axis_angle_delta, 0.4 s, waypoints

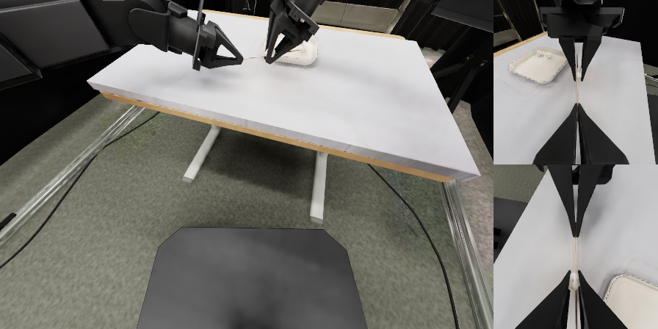R 606 -24 47, -9 47 -88, 98 17 0, 11. L 595 48 46, 16 -88 -44, -98 -18 1, 1. Base. Camera 219 24 226, 51 0 -86, 2 -100 1

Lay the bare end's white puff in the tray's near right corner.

right position: -0.1 -2.6 0.2; rotation: 0.42 0.21 -0.89 0.5; gripper: 0.8
left position: 0.0 0.0 0.0; rotation: 0.80 0.45 -0.40 0.4; gripper: 0.0
base: 0.0 0.0 0.0
